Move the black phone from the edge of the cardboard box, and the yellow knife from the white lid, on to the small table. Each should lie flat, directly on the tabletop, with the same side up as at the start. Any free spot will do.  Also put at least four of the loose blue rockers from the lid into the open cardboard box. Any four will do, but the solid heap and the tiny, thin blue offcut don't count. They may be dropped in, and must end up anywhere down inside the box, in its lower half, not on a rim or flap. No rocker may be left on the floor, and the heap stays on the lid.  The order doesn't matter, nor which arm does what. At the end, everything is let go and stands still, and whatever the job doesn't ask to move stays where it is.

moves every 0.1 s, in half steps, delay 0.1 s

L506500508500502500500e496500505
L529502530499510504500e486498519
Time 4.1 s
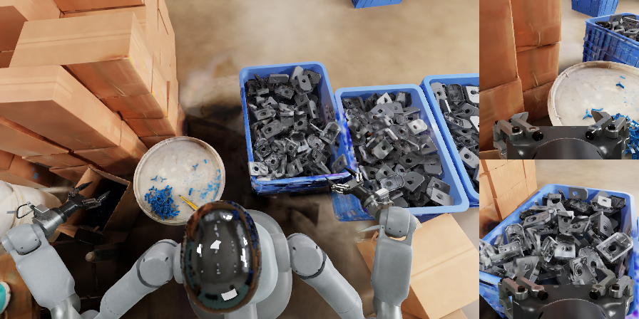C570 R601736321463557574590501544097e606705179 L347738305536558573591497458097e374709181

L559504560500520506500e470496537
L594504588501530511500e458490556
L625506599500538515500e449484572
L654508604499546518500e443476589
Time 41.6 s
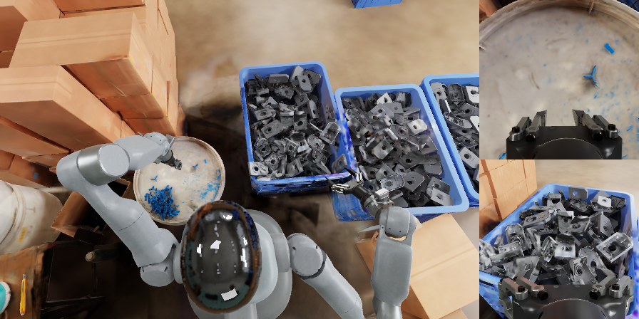C570 R601736321463557574590501544097e606705179 L419775337500600500592500462040e413623288

L581514535500488500500
L545518522
L513512512e484516512
L506502508e477508501
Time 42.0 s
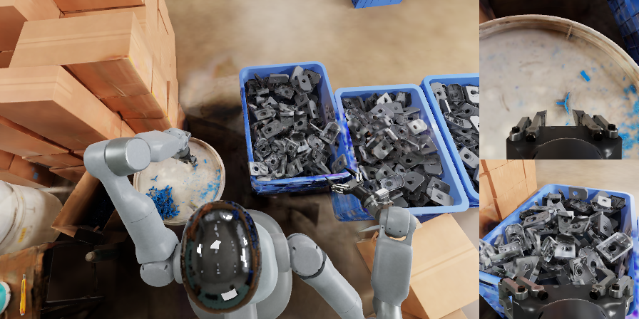C570 R601736321463557574590501544097e606705179 L434778342500600499595500468040e423625295

L502498507
L501500504
L501500504
L501498504
L501498504
L501498504
L501498504
L501498504
L501498504
hold
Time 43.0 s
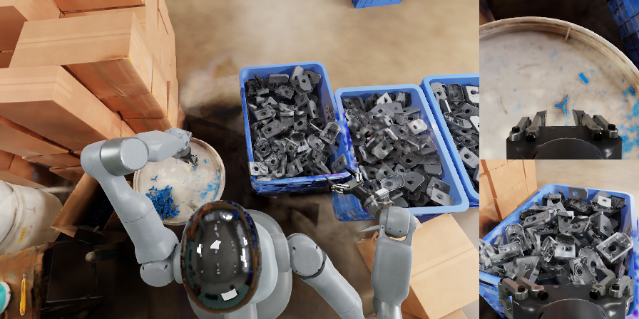C570 R601736321463557574590501544097e606705179 L434778342500600500595500468040e420626295

hold
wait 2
L501512498500502500500
L503524497500506500500
L504538495
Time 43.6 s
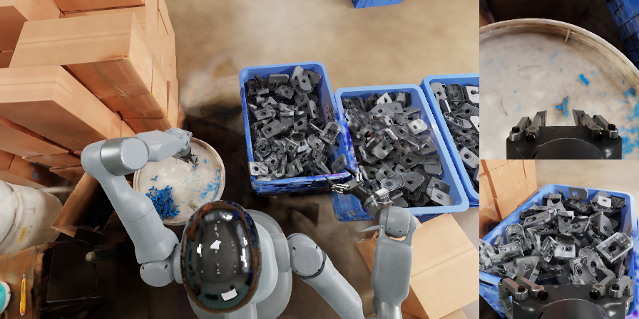C570 R601736321463557574590501544097e606705179 L434779343500600500594500467040e420627296

L501546496e472538523
L499536498e466534517
L502524499
L504510501
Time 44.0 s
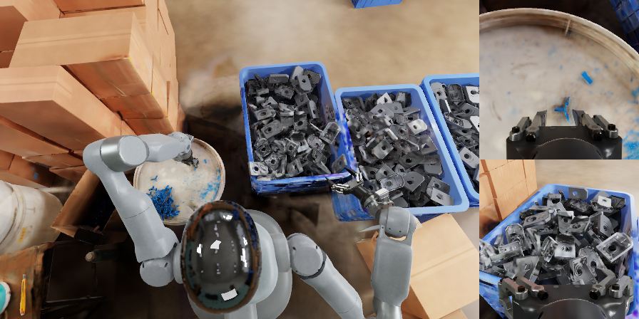C570 R601736321463557574590501544097e606705179 L435786342500600500594500466040e416633299

L500504500
hold
hold
L500502500500502500460
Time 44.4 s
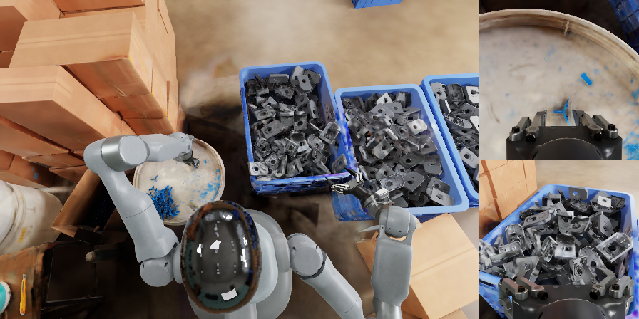C570 R601736321463557574590501544097e606705179 L435787342500600500594500466040e416633300

L500502500500502500460
L501500498500500500472
L502500499500500500483
L502500499500500500483
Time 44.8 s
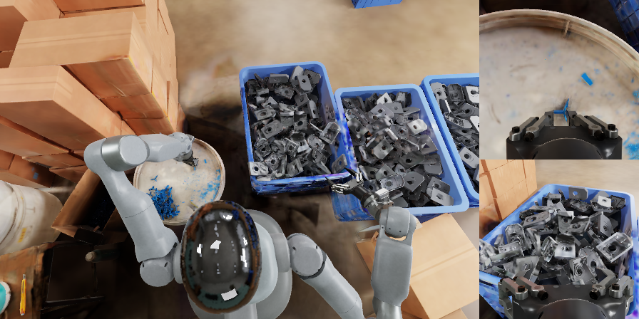C570 R601736321463557574590501544097e606705179 L435787343500600500594500465018e416633300

L501500498500500500483
L497482497
L491462495
L447454482500504500490
L402458464500506500490
L374472447498504499490
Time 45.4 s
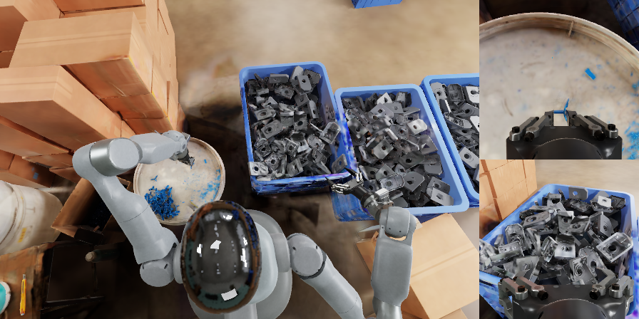C570 R601736321463557574590501544097e606705179 L428780341500600501593501462018e412629294

L373482444498506499490e466472448
L368490445498504499490e485474460
L363492448499506502490
L363496448500506500490
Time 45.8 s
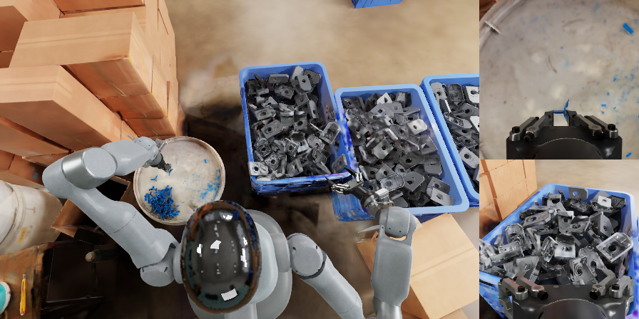C570 R601736321463557574590501544097e606705179 L401777331500600500590500457018e403624284

L367498449500504500490e464500468
L366498453500504500490e470504476
L360498451499506502490
L359500455500504500490
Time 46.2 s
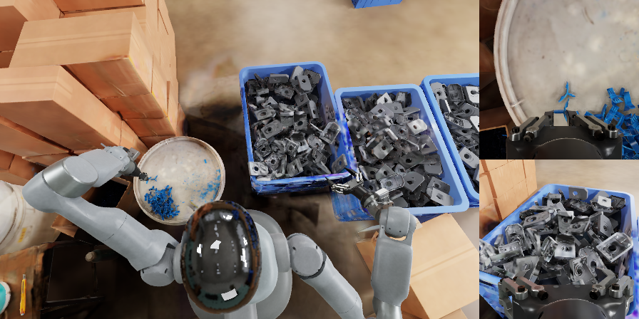C570 R601736321463557574590501544097e606705179 L374777320500600500587500451018e394625277

L361500455500506500490
L359502455501506502490
L359502455501506502490
L359502455500506500490e442540470
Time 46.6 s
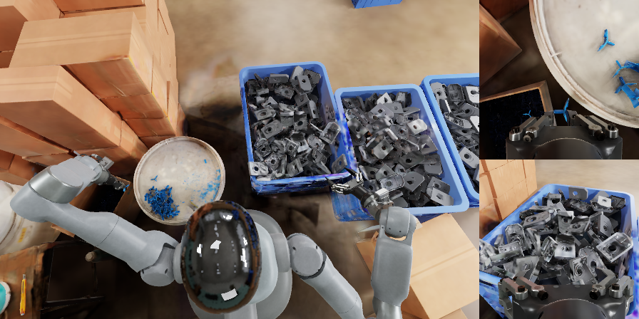C570 R601736321463557574590501544097e606705179 L347777311500600500584500446018e384630272

L355502455499506502490e440548469
L360504457501504502490
L366504459501504502490
L399502467501504502490
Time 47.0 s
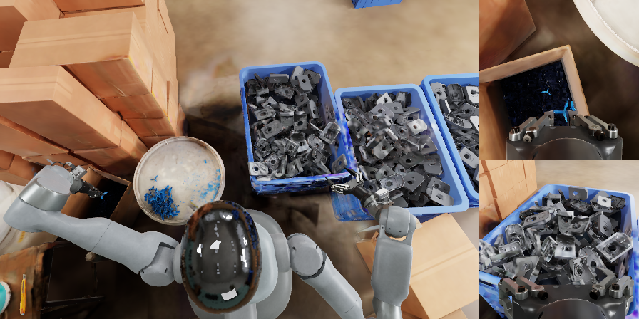C570 R601736321463557574590501544097e606705179 L320779302501600500581499442018e373639266

L429500478
L469498493
L489500496
hold
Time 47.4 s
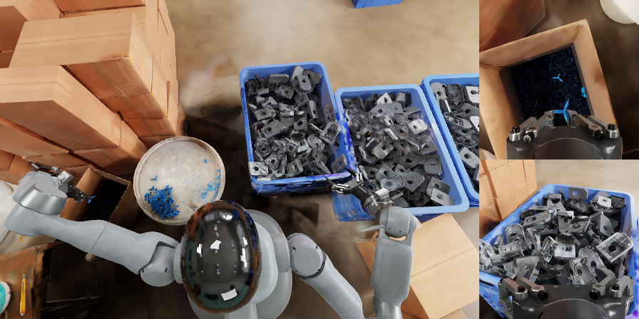C570 R601736321463557574590501544097e606705179 L308779298500600501581501441018e369645264

hold
L501500498498500499523
L501498498498500499523
L519498508500504500519
L538498514500506500506
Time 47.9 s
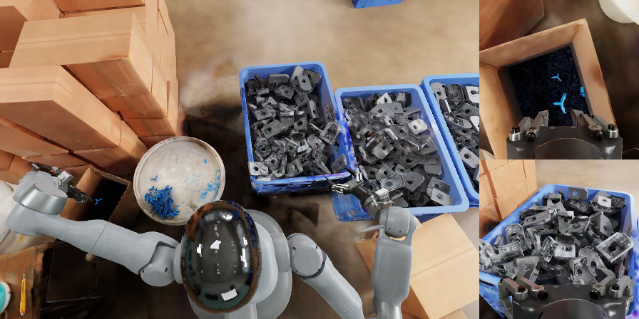C570 R601736321463557574590501544097e606705179 L309779298500600500581500441037e369644265

L584496526501508498500
L617494536501510498500
L640494541499514498500
L648496541499514498500
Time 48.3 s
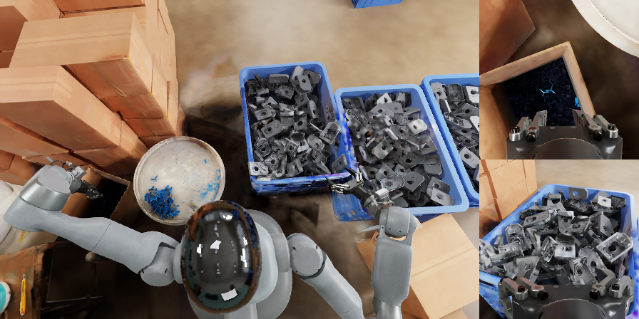C570 R601736321463557574590501544097e606705179 L325777304499600500577501436040e376636267

L650496542499516498500
L651496540499516498500e540462506
L648498541499514498500e536470505
L648498541501516496500
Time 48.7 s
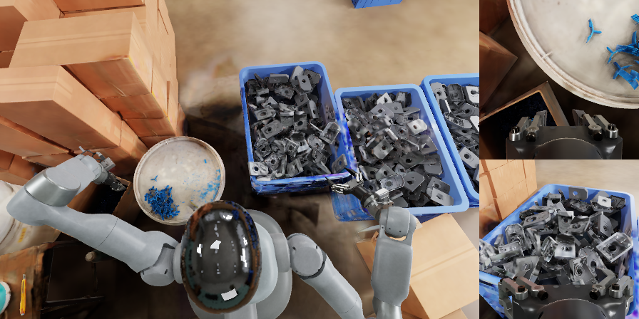C570 R601736321463557574590501544097e606705179 L353776313499600500570501428040e386628271

L642498541501516498500
L636502535499514498500
L597508524499510498500
L561514512498506499500
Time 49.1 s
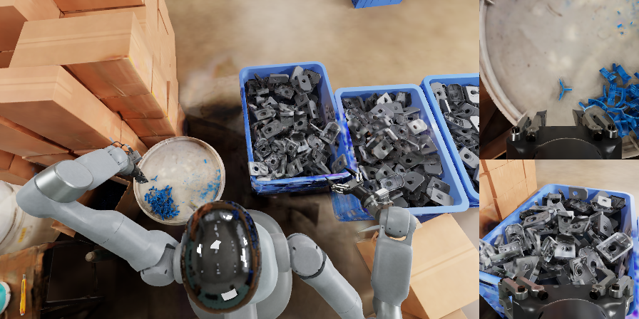C570 R601736321463557574590501544097e606705179 L379776323500600501562501422040e393624275

L525512501
L511504499
hold
hold
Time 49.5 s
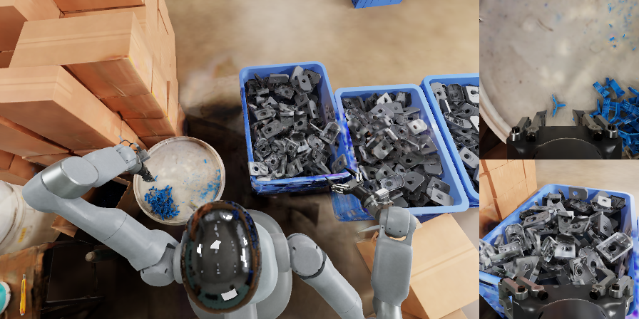C570 R601736321463557574590501544097e606705179 L384777324500600501561501421040e395625277

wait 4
L501512498
L502524499
L502538501
L503544505
L501534504
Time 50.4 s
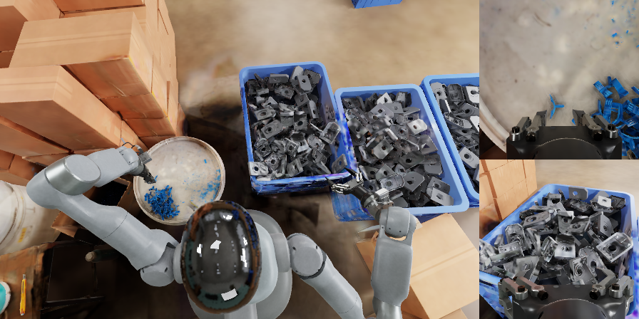C570 R601736321463557574590501544097e606705179 L384783323499600500561500421040e393627280

L503522505
L502510507
L501502504
L500498506
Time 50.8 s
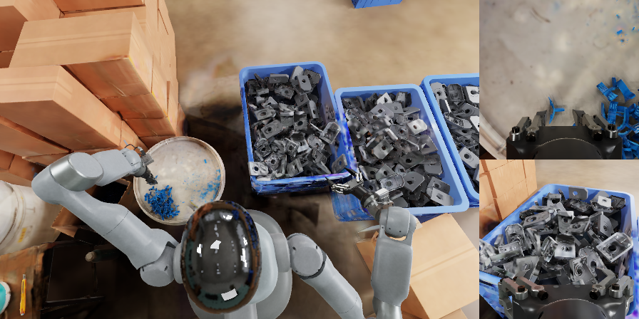C570 R601736321463557574590501544097e606705179 L385787323499600500561500421040e392631283

L500498506
L500500506
L501500504
L501498504
L501498504
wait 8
L500500500500498500460
L500500500500498500460
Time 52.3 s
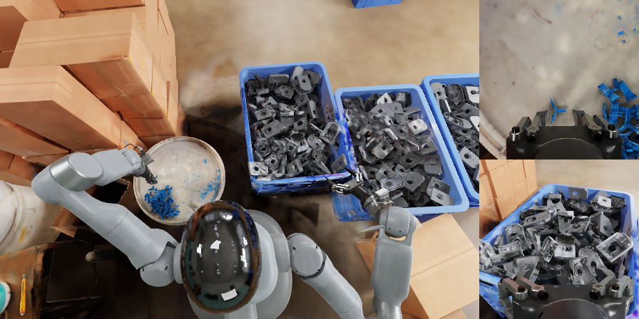C570 R601736321463557574590501544097e606705179 L385787323500600500561500421034e392631283

L500500500500500500472
L498500499500500500483
L498500499500500500483
L498500499500500500483
L498482499
L498462499
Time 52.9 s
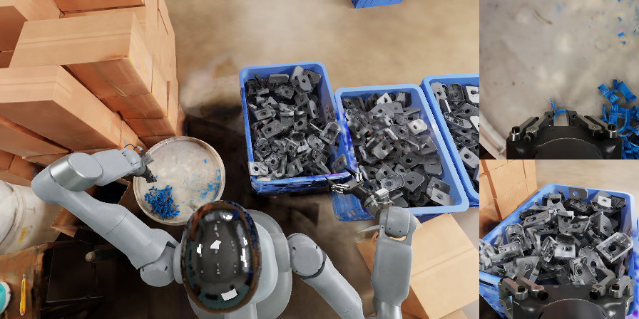C570 R601736321463557574590501544097e606705179 L385786323500600500562500421018e392630282

L467436490500508500490
L441418476499516502490
L399436467501522502490
L378460462502528501490
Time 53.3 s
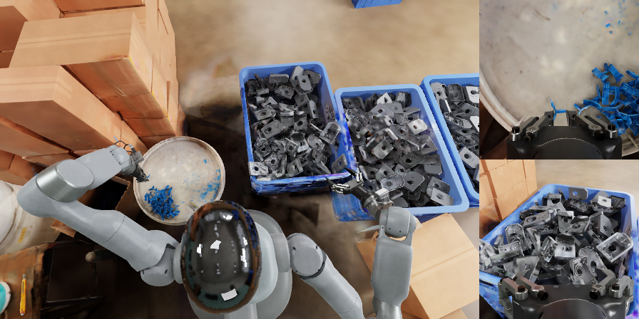C570 R601736321463557574590501544097e606705179 L377774321501600500554500416018e393624274

L364484452499528502490
L363494456499528502490
L363504456499528502490e444532470
L360506457501528502490e442540470
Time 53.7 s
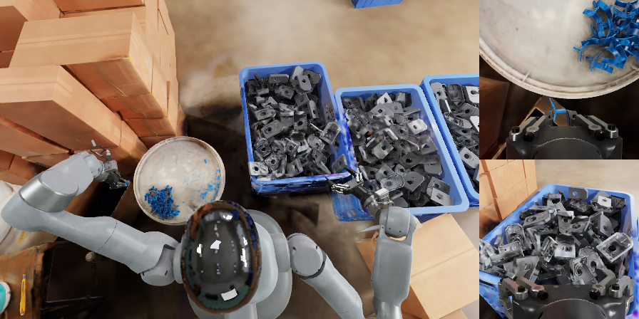C570 R601736321463557574590501544097e606705179 L351771312501600500533500406018e386625267

L364512460502530501490
L362516460501530502490
L368524460501526502490
L376528462499524502490e435572466
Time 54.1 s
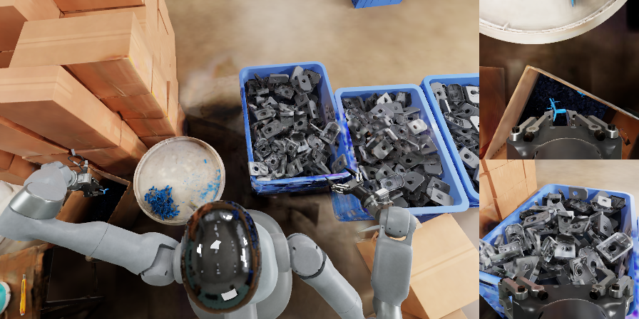C570 R601736321463557574590501544097e606705179 L325774303501600500510500401018e374635261

L406524473499518502490e447562461
L438518489503510503490
L472506502503506503490
L491500501
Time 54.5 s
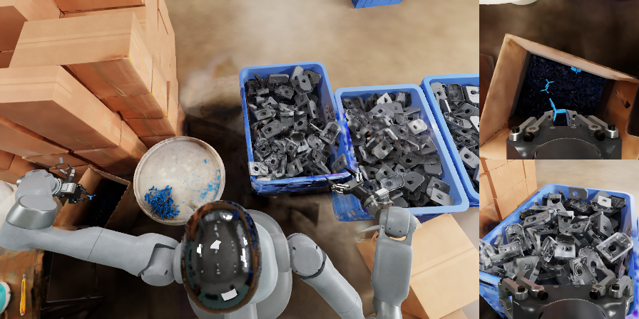C570 R601736321463557574590501544097e606705179 L309779297500600500498500400018e365645256

hold
Le495504494
L500500500500500500540
L499500502500500500540
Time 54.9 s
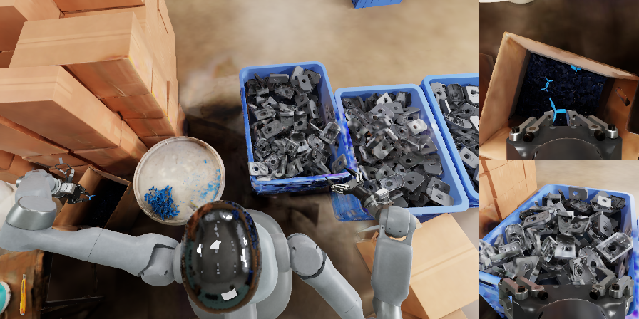C570 R601736321463557574590501544097e606705179 L309779297500600500498500400020e365646255

L499498483499502504540
L500500465500506506535
L506500420498510512522e510460449
L509502388497514518512e521446439
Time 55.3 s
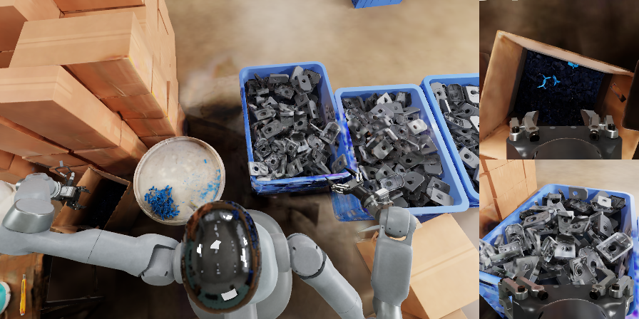C570 R601736321463557574590501544097e606705179 L307778292495600501494500400071e366643252

L518506367499518518500
L521508358499518518500
L517516361499516518500
L515524371500516519500
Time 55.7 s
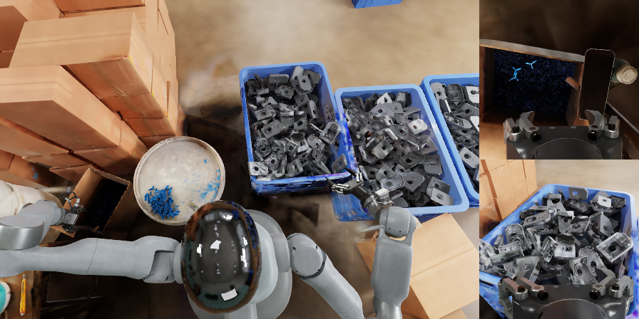C570 R601736321463557574590501544097e606705179 L307778268479598502481498402078e371632243

L510530411501510511500
L506532447499504504500
L498518485
L500506492
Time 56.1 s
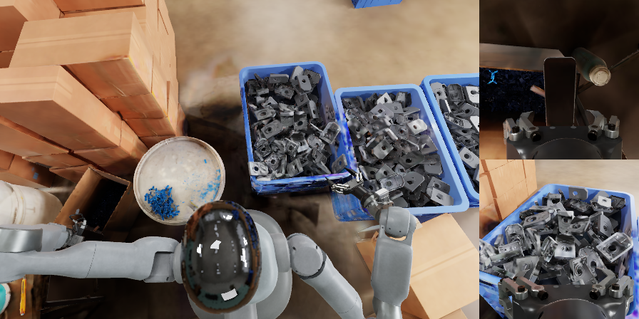C570 R601736321463557574590501544097e606705179 L307784252472596504475497403078e371631240

hold
hold
L500514500
L500528500
L502544499
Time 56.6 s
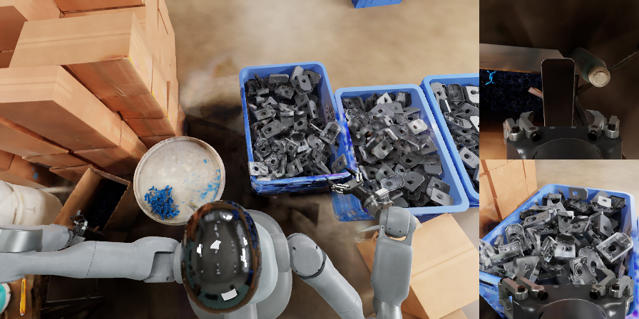C570 R601736321463557574590501544097e606705179 L307786252472596504475497403078e370633240

L498550499
L500542500
L498526501
L496510501
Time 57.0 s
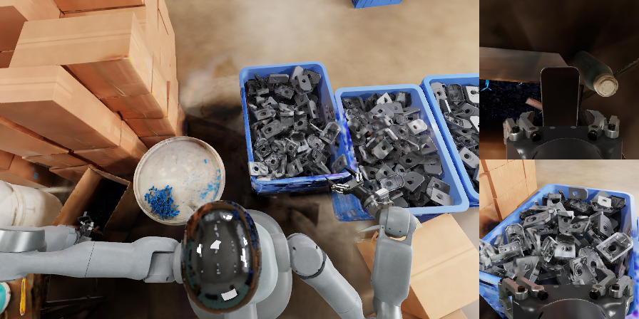C570 R601736321463557574590501544097e606705179 L308795252472596504475497403078e366639239

hold
hold
hold
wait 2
L500500500500500500460
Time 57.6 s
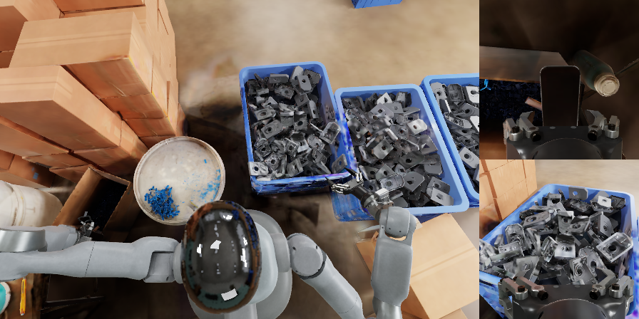C570 R601736321463557574590501544097e606705179 L307795252472596504475497403078e365640239

L500500500500500500460
L500500500500500500460
L500500500500500500460
L500498500500500500460
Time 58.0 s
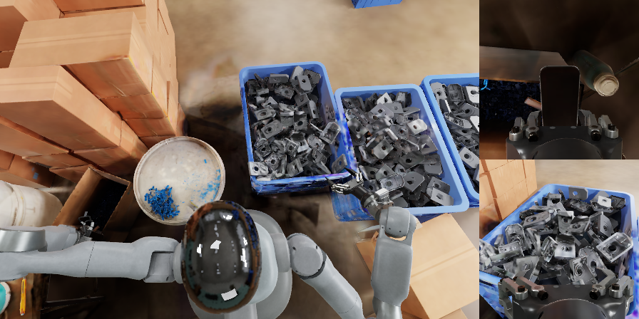C570 R601736321463557574590501544097e606705179 L307795252472596504475497403056e365640239

L500498500500500500460
L503482503
L504464507
L510426522
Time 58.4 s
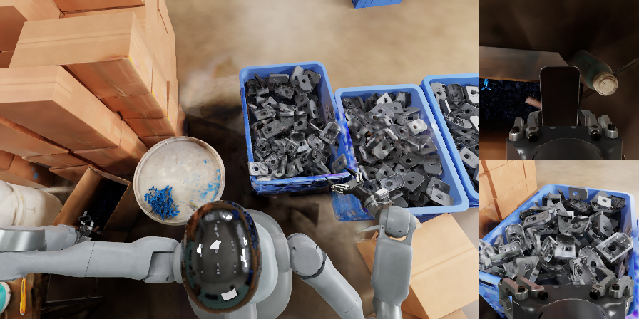C570 R601736321463557574590501544097e606705179 L307793252472596504475496403056e367638240

L519400535
L515378532
L513370519
L503366505
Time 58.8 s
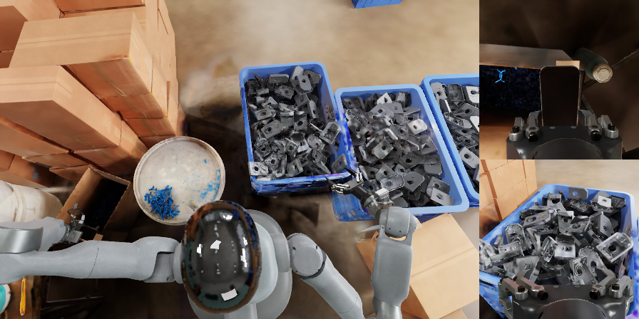C570 R601736321463557574590501544097e606705179 L310772257472596504475496403056e378624240

L496366499
L467378477501488502490
L438390462503480503490
L406420440503474505490
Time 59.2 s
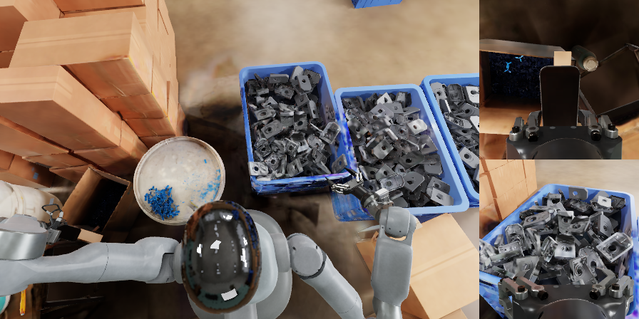C570 R601736321463557574590501544097e606705179 L307747255472596503479497402056e391613238

L386446429502468507490
L380476421502466507490
L380490421502466507490
L382504420500468506490
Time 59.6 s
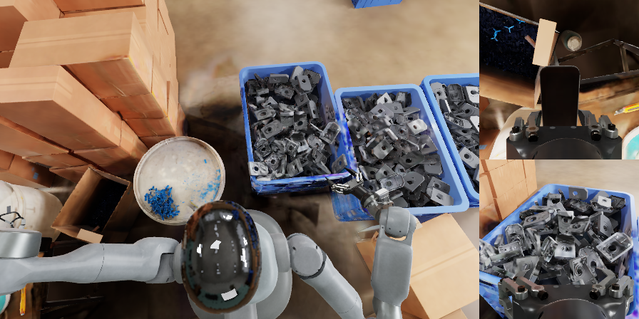C570 R601736321463557574590501544097e606705179 L287739242470595499502499400056e385617238

L384510422500470506490
L400520436500474506490
L415526445500478506490
L442534463501484504490e457556470
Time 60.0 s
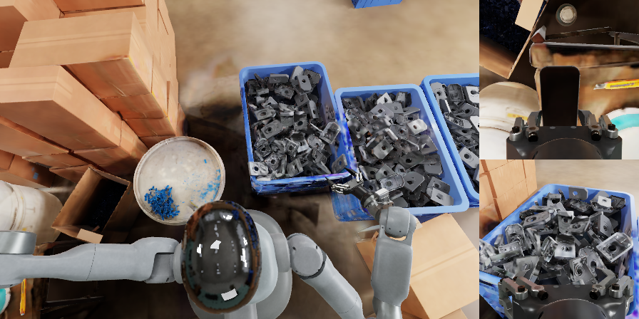C570 R601736321463557574590501544097e606705179 L267744228468595493522500403056e372631237

L460538473499490504490e468546467
L479530494
L490520499
L494506500
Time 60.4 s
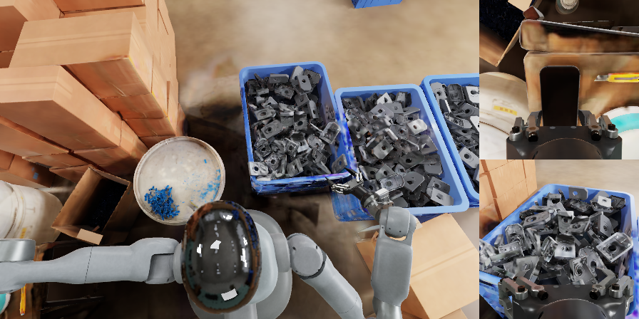C570 R601736321463557574590501544097e606705179 L260752223468594490528500404056e365639233

hold
L498496501
hold
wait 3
L498498499500500500520
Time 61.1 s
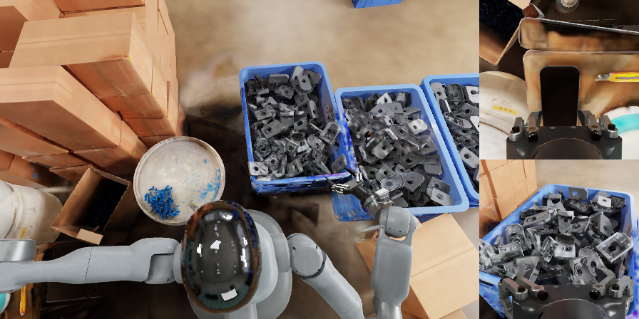C570 R601736321463557574590501544097e606705179 L260752223467594490528500404056e365640233

L498498499500500500520
L500498500500500500517
L502500501501500498505
L510484503e509488478
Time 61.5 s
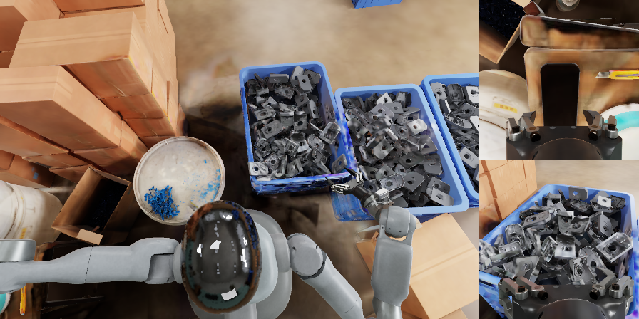C570 R601736321463557574590501544097e606705179 L259751223467594490528500404074e366639232

L515468505e516476474
L535446542502514501500
L554434569500528500500
L570446601501542498500
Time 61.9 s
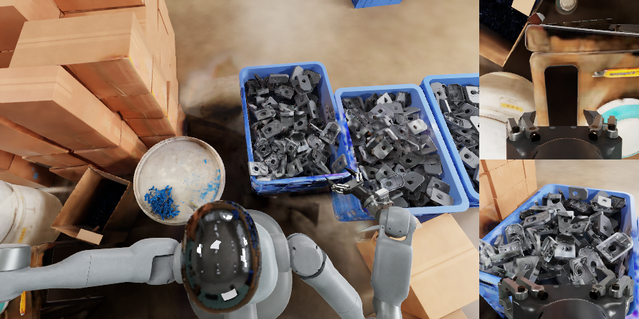C570 R601736321463557574590501544097e606705179 L263742228466594492522500402074e370632229

L576470615501550496500
L577490624502552494500e537464482
L570496620501552496500
L551500593501538496500
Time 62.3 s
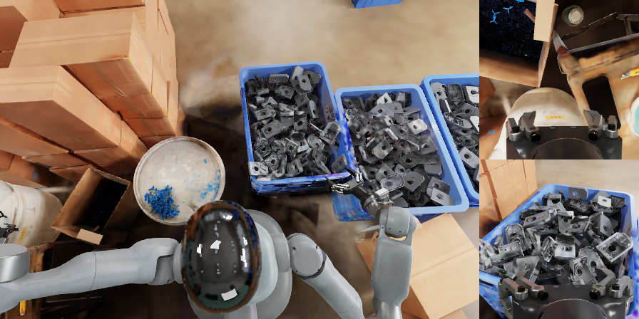C570 R601736321463557574590501544097e606705179 L276734250465594504486499401074e380622228

L538504562501524496500
L519504527501512498500
L510504509e505496512
L504504501e502496513
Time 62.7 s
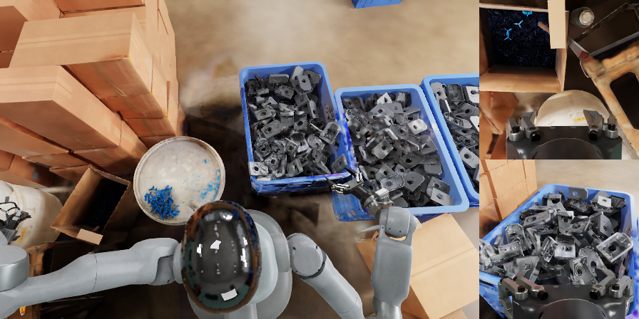C570 R601736321463557574590501544097e606705179 L281733261467594510471500404074e382620226

L503504497
L503504497
L503504497
L503504497
